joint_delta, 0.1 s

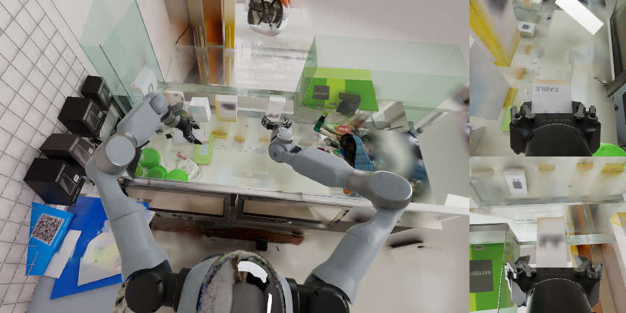R joints -146 -58 95 94 -56 -3 -51, 723 -121 114, 86 4 -50, -1 100 5, 88. L joints 141 58 -60 -51 -80 -2 64, 638 226 11, 8 -52 -85, -98 -18 2, 72. Camera 43 18 1038, 44 3 -90, 9 -100 1

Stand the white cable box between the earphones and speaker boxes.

R500500500500500500500501 L500500500499500500500460
